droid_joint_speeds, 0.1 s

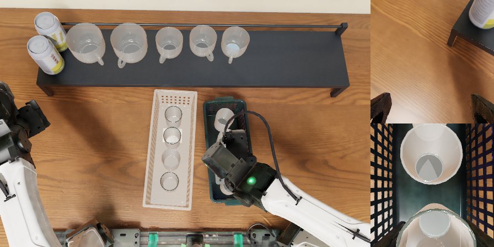R joints 51 74 41 -39 21 42, 213 -95 89, 44 -2 -90, 7 -100 6, 50. L joints 30 70 60 -40 0 0, 288 426 218, 54 33 -77, 52 -85 0, 70. Camera 45 52 928, 31 -2 -95, 0 -100 3

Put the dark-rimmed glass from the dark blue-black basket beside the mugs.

[-0.21, 0.00, 0.69, -0.52, -0.11, -0.21, 0.60, 0.00, 0.00, 0.00, 0.00, 0.00, 0.00, 0.24]
